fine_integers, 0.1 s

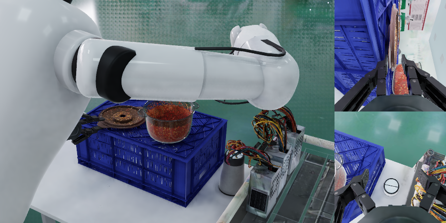R 645 -108 355, 59 36 -72, 51 -86 -1, 93. L 401 305 221, 97 -17 -17, 17 -2 98, 27. Camera -416 -697 978, 67 56 -49, 65 -76 0
64510,-10772,35539,-26449,-7250,-10564,9302,40131,30454,22141,14144,12033,9966,2697

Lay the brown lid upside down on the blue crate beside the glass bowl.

64520,-10789,35538,-26458,-7245,-10569,9306,40333,30852,22333,16049,11540,8461,2794
